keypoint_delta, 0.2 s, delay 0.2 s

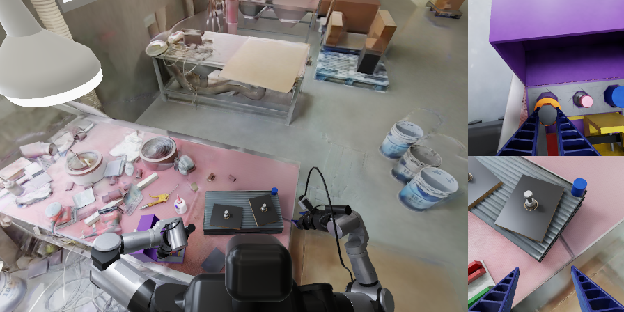R 328 984 476, -40 76 51, 79 0 61, 61. L -343 1128 367, -49 87 6, 12 0 99, 20. Camera 1234, 1 75 66, 100 -2 0

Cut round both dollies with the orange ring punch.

R500500500497500497504500503 L499510502499500485502500513
